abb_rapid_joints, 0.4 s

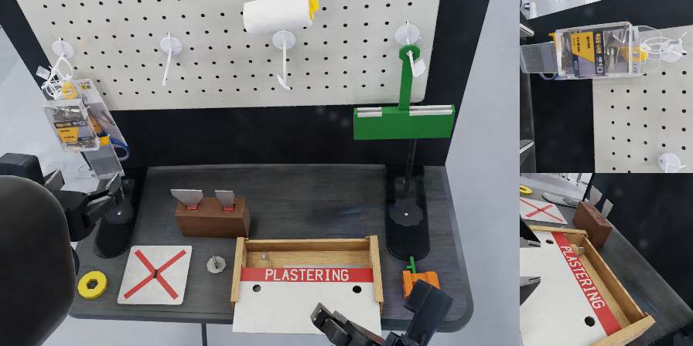R joints 6 -59 51 -109 -97 -14 -3, 357 -185 108, 72 49 -49, -3 -68 -73, 29. L joints -22 56 -57 -118 59 4 50, 510 180 272, 96 -8 -29, -8 -100 0, 93. Camera 9 -202 883, 63 14 -76, 8 -99 -12
T_ROB_R: MoveAbsJ [6.1,-58.6,51.0,-108.6,-97.1,-14.1,-2.7], vmax, fine, tool0;
T_ROB_R: g_MoveTo 28.8;
T_ROB_L: MoveAbsJ [-22.3,55.6,-56.9,-118.1,59.1,3.9,49.7], vmax, fine, tool0;
T_ROB_L: g_MoveTo 93.2;

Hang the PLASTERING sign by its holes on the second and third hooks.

T_ROB_R: MoveAbsJ [11.0,-54.2,50.1,-102.3,-102.8,-19.0,11.5], vmax, fine, tool0;
T_ROB_R: g_MoveTo 29.6;
T_ROB_L: MoveAbsJ [-24.2,44.3,-56.8,-110.5,61.3,12.4,51.8], vmax, fine, tool0;
T_ROB_L: g_MoveTo 87.6;
